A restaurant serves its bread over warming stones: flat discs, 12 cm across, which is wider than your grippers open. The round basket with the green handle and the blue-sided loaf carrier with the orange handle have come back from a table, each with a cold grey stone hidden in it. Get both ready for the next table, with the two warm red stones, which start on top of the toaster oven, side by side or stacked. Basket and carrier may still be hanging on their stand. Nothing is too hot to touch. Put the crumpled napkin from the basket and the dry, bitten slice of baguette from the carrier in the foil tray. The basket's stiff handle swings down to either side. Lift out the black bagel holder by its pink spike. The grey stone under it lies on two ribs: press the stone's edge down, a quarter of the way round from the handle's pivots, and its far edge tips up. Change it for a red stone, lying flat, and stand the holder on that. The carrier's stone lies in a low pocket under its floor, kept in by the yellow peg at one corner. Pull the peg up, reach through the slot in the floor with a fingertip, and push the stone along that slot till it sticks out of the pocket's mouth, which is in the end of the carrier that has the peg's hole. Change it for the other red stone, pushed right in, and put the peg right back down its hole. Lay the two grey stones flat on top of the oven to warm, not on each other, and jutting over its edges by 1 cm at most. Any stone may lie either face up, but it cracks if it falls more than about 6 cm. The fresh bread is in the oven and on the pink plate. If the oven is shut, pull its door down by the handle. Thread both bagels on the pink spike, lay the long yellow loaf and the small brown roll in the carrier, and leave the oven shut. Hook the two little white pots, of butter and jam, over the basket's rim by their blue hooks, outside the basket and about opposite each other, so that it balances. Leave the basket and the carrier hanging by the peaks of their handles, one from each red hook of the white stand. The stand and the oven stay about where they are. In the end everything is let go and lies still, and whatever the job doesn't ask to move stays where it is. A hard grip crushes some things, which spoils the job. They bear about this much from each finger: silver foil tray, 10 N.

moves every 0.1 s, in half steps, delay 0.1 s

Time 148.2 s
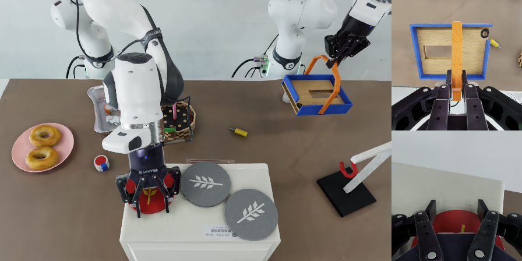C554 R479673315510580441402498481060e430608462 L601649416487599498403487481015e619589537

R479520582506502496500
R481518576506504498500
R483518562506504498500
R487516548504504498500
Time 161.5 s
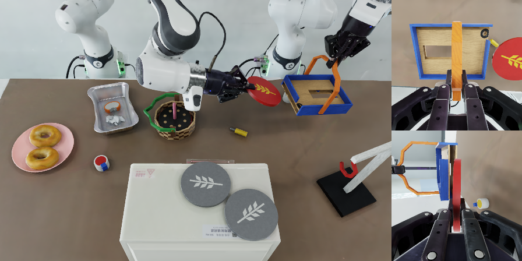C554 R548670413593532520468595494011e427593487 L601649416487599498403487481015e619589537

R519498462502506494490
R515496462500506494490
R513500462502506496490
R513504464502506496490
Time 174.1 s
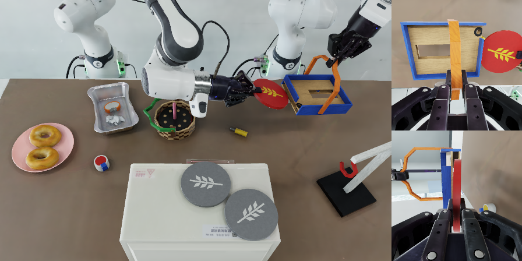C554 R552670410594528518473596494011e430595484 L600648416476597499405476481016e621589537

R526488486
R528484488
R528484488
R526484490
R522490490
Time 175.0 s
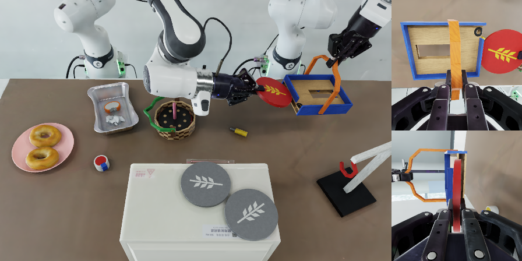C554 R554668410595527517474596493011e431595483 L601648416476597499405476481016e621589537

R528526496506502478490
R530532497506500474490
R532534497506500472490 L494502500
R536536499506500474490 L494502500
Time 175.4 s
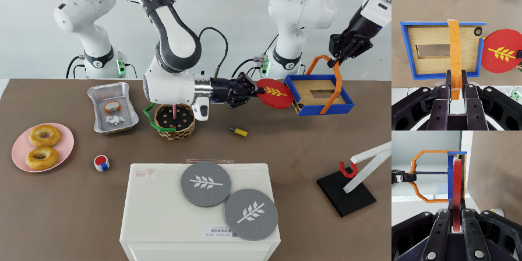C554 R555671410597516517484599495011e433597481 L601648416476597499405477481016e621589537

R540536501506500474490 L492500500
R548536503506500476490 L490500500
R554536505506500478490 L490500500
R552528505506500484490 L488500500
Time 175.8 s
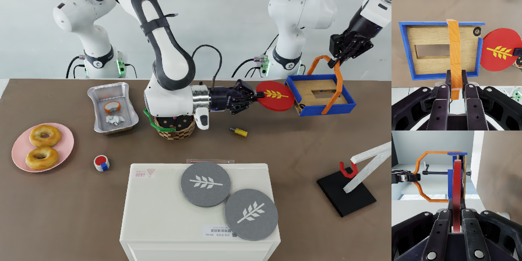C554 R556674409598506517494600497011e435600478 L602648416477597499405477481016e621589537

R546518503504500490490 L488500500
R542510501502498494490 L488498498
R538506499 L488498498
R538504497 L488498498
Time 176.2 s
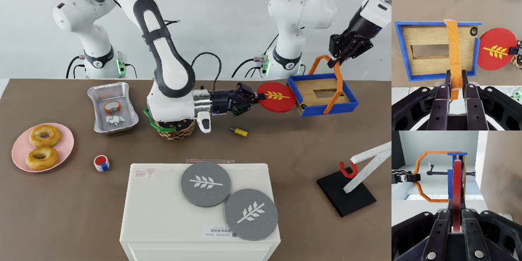C554 R557676410599502517498600499011e437602476 L602649416477597499404477481017e621589537

R538504497 L488498498
R536504497 L488498498
R532502499 L488498498
R530500499 L488498498
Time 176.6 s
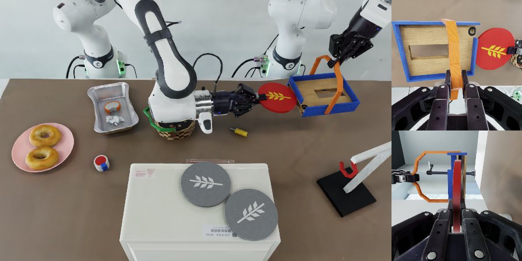C554 R558677410598502518498600499011e438603475 L602649416477597499404477481018e621589537

R528498498 L488498498
R528498498 L488498498
R528498498 L488498498
R528498498 L488498498
R528498498 L490498498
R528498498 L490498498
R528498498 L490498498
R528498498 L490498498
R528498498 L490498498
R528498498 L490498498
R514496496 L490498498
R502494494 L490498498
R486492490 L490498498
R472490490 L490498498
R460490489 L492500500
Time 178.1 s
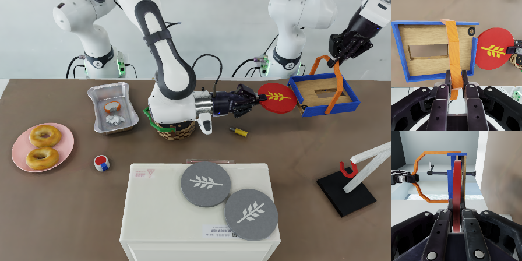C554 R558677409598501517499600499011e437603475 L601648416477597499405477481018e621589537

R452490491
R454486497498498506490 L506504500
R458484503498498512490 L514506500
R466478509496498520490 L518506500
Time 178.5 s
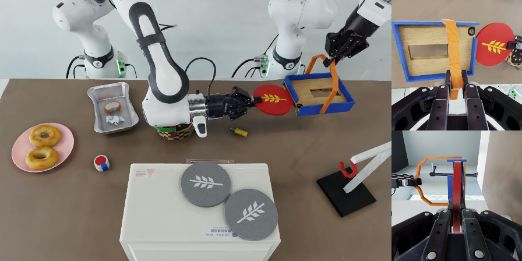C554 R554676407599500517500600499011e436602474 L598648416474597499405474482018e620589537

R474478512498500526490 L518506500
R478478512500500528490 L518506500
R482478512500500528490 L518506500
R484482512499500530490 L516504500
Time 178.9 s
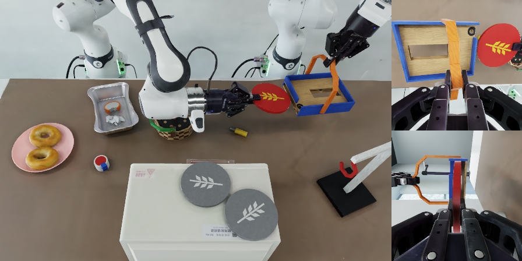C554 R552673407598511518490599496011e432599478 L599648416474597499405474481018e621589537

R484484508499502530490 L512502500
R486486506500502528490 L508502500
R486486502500502524490
R488490500500502516490
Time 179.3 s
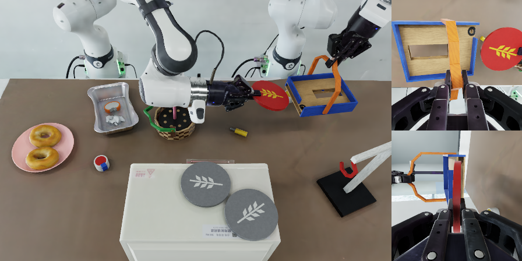C554 R552670408596523518478597494011e430596481 L600648416476597499405476481018e621589537

R488496496500502512490
R488500494502502508490
R488502494502502508490
R488502496502502508490
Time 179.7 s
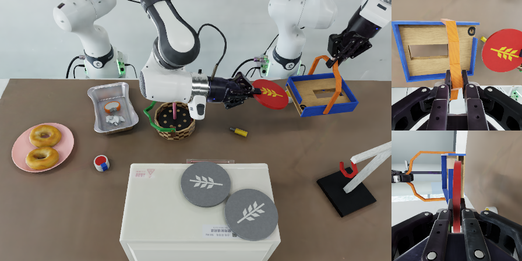C554 R551670408595525517476597494011e429595482 L601648416476597499405476481018e621589537

R490500498502502506490
R494496500
R498496502
hold
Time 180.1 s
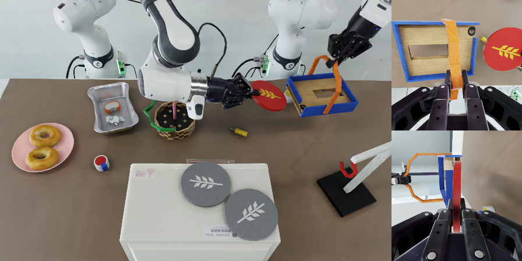C554 R550670408595527517473596495011e429595483 L601648416476597499405476481018e621589537

hold
hold
hold
hold
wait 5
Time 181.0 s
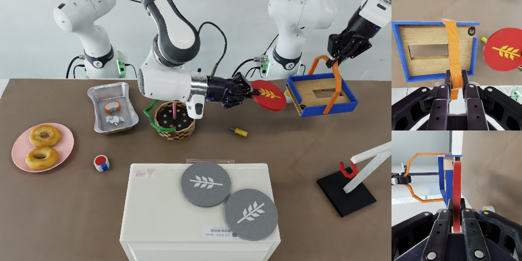C554 R550670408595528516473596495011e429595483 L600648416476597499405476481018e621589537

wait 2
L498498500500498508490
L496498498498498514490
L496498498498498520490
L492498500498498524490
L490496502498498522490
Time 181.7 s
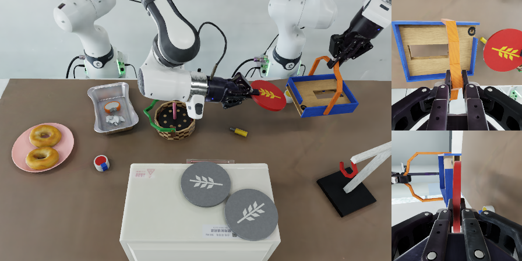C554 R550670408595528516473596495011e429595483 L602649416472596498406472481018e621589537

L488496504500498516490
L484494504500498512490
L484492504498498510490
L484492504498498510490
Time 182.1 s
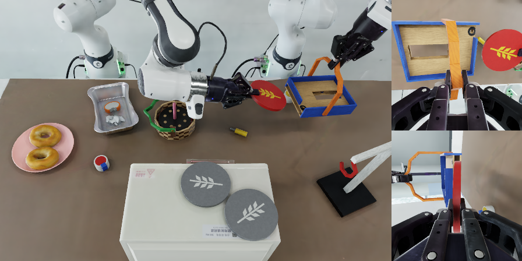C554 R550670408595528516473596495011e429595483 L601649415469595498407469480018e621589537

L488492504498500508490
L492494506500500506490
L496496504
L498498504
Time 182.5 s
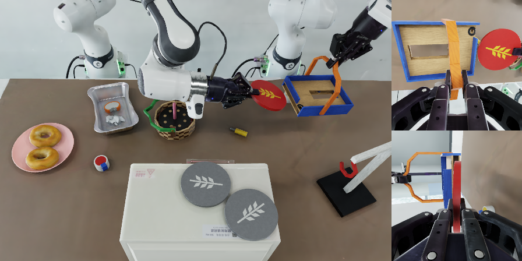C554 R550670408595528516473596495011e429595483 L600648416466594497408466480018e622589538

hold
hold
L496500500
hold
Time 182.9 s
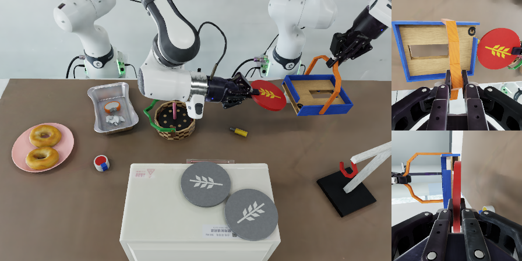C554 R550670408595528516473596495011e429595483 L600648416465594497408466480018e622589538

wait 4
R506500500
R514502498
R520504498
R526506496
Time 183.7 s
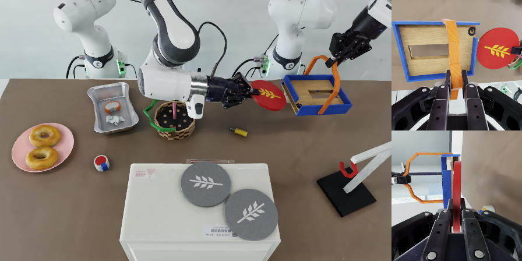C554 R550670408595528517473596495011e429595483 L600648416465594497408465480018e622589538

R530508495
R532508489500500500490
R530508487
R528508482
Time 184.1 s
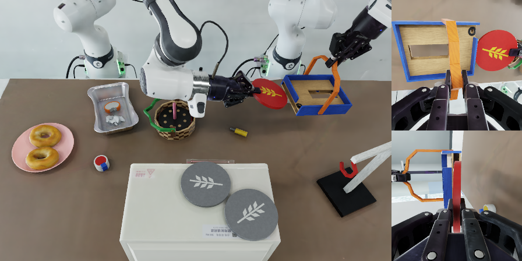C554 R552670410595527518473596495011e429595483 L600648416465594497408465480018e622589538

R528504480
R530498481
R532492483
R532490483
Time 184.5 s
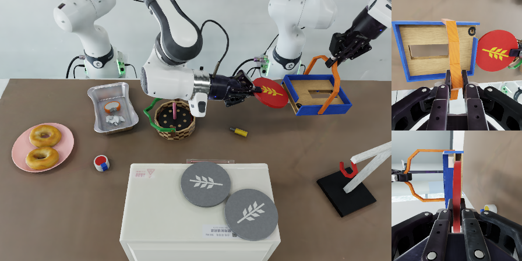C554 R552669410595527518474596494011e429595483 L600648416465594498408465480018e622589538

R532490485
R530490487
R526496486
R524500486
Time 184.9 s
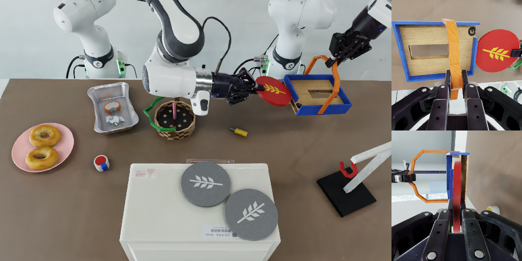C554 R554667409595526517474596493011e429595483 L600648416465594498408465480018e622589538

R524510488504502498490
R526520488506502492490
R528528488506502486490
R530536489506500480490
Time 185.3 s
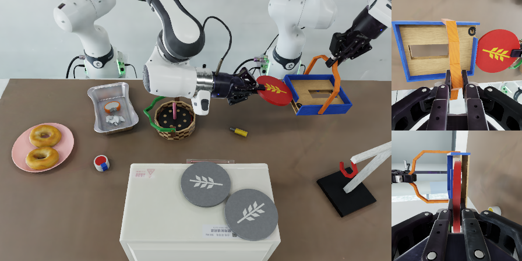C554 R554667409595525517476597494011e430596483 L600648416465594497408465480018e622589538

R532542491506500476490
R532546491508500474490 L496500500
R536546493508500474490 L494500500
R540546493506500474490 L492498500
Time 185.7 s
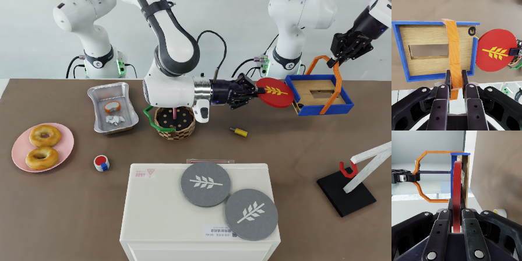C554 R555670409597515518486599496011e432598480 L601648416466594498408466480018e622589538

R548546497506500476490 L490498500
R556544499506500478490 L490496500
R552536499504500484490 L488496498
R548528499504500490490 L488496498
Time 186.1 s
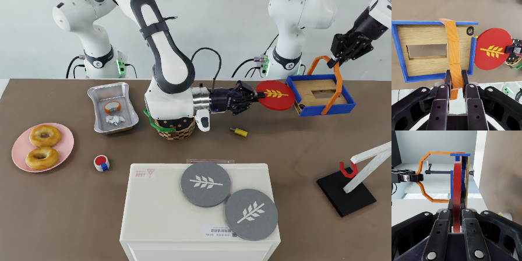C554 R557675409598503518498600498011e435601476 L601649416467594498408467480018e622589538

R544520495 L490494498
R540514493 L490494496
R540514493 L492496496
R540514495 L492496498
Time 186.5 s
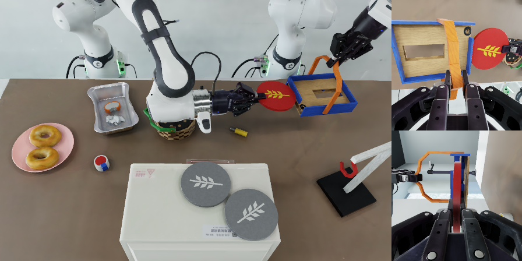C554 R557675410598502518498600499011e436602475 L601648416467594498408467480019e622589538

R538514495 L492498498
R534512495 L492500500
R532512495 L492500500
R532510495 L492500500
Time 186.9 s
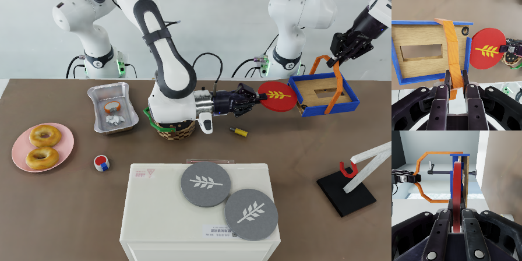C554 R558676410598501518499600499011e437603474 L601648416467594498408467480019e622589538

R530510495 L492500500
R530510495 L494500500
R530510495 L494500500
R530510495 L494500500
R528508494 L494502500
R524506494 L494502500
R522504494 L494502500
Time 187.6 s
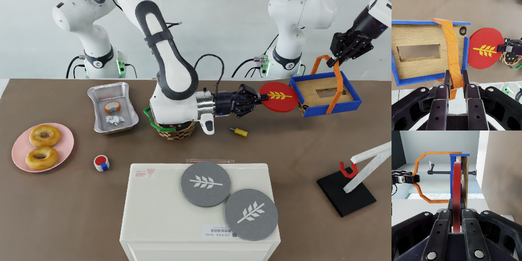C554 R559677410598501518499600500011e437603474 L601648416467594498408467480020e622589538

R520504494 L494502500
R518504494 L494502500
R518502494 L494502500
R518502494 L494502500
R518502494 L494502500
R518502494 L494502500
R518502494 L494502500
R518502494 L494502500
R518502494 L494502500
R518502494 L494502500
R506502492 L494502500
R494500490 L494502500
R478496488 L494502500
R464496487 L496502500
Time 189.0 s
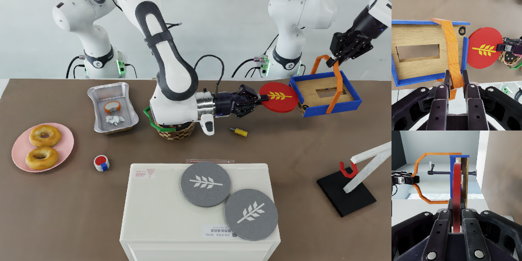C554 R559677409598501518499600500011e437604473 L600648416466594498408466480020e622589538

R454494491
R444494493 L506506500
R448490499498498508490 L512508500
R450486503496498514490 L518510500
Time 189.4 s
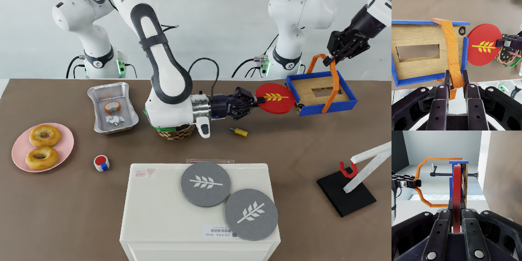C554 R555676406598499517501600500011e436603473 L598647416463593498409464480020e622589538

R458478507496498520490 L520510500
R464476507498500526490 L520510500
R470476509498500528490 L520510500
R474478510497500530490 L516508500
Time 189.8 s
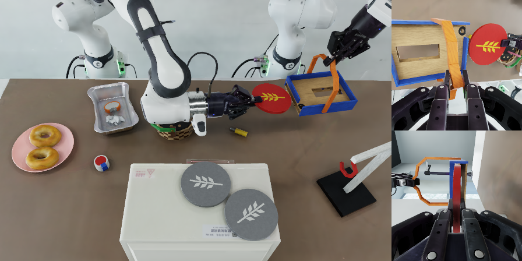C554 R553674405598508518492600496011e433601475 L599647416464593498409464480020e622589538

R476480510499502530490 L512506500
R476482508499502530490 L506504500
R476484504500502526490
R476486502500502524490
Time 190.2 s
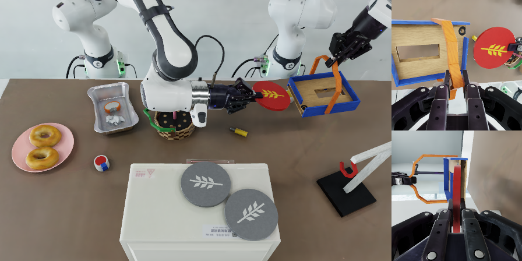C554 R553671407597519518482598494011e431598479 L600648416465594498408466480020e622589538

R478492498500502518490
R478496496502502514490
R480498496502502510490
R480500494502502508490
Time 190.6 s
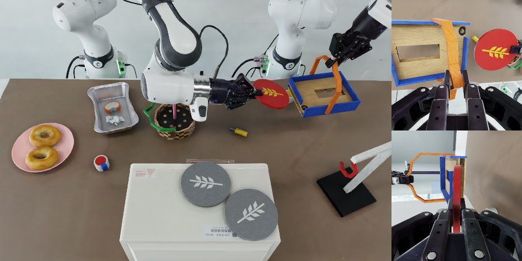C554 R553670407595525518476597493011e430596481 L600648416466594498408466480020e622589538

R480498494502502508490
R480498494502502508490
R484496496502502506490
R488494500
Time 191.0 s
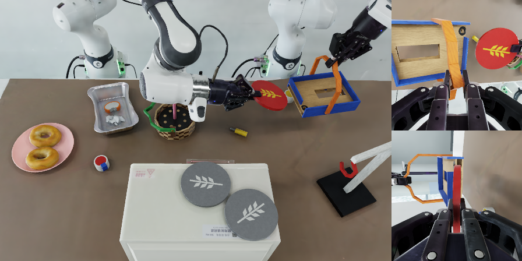C554 R551670406595527517474596494011e430596481 L600648416466594498408466480020e622589538

R494498504
R496502506
R496506506
R496506504
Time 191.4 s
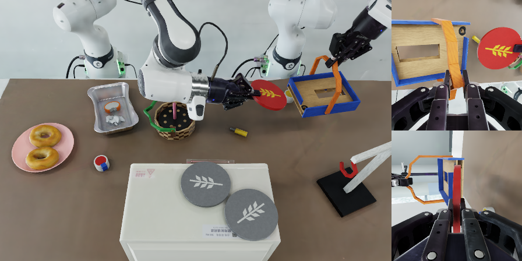C554 R551670406594528517473596494011e429595482 L600648416466594498408466480020e622589538

R496502502
hold
hold
hold
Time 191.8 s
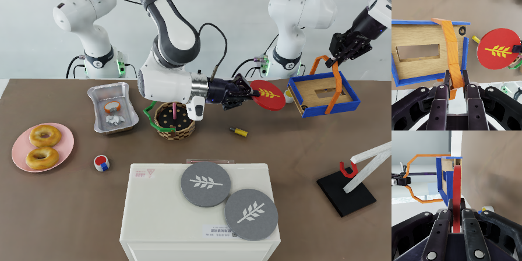C554 R550670407594528517472596495011e429595482 L600648416466594498408466480020e622589538

hold
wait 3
L498498500498500506490
L498498500498500512490
L496496500496498520490
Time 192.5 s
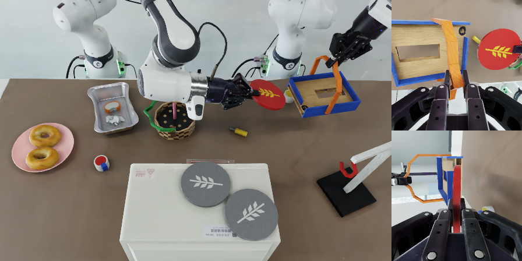C554 R550670407594528517472596495011e429595482 L600648416466594498408466480020e622589538

L492496502496498526490
L490494502495498530490
L488494506496498528490
L486492506498498522490
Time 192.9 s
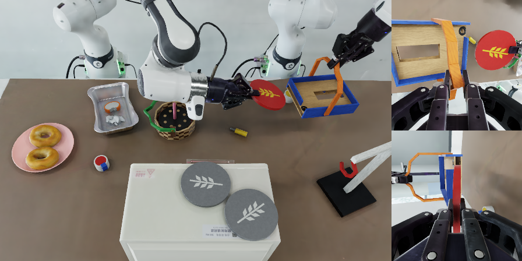C554 R550670407594528517472596495011e429595482 L601649415457590496412458480020e623590538

L484490506498498516490
L484490506498500514490
L484490506498500512490
L484490504498500512490
